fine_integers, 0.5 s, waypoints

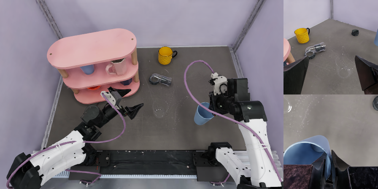R 185 -271 210, 55 21 -81, 29 -96 -5, 7. L 220 72 253, 61 -78 13, -79 -62 0, 88. Camera -165 10 960, 49 4 -87, 1 -100 -4
18549,-27147,21008,-28370,-3916,-9104,700,22033,7203,25264,15498,-7541,17713,8827

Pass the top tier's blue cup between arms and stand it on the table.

15690,-32857,12372,-29604,-257,-9198,0,28518,19190,26897,15412,-4893,21101,8900
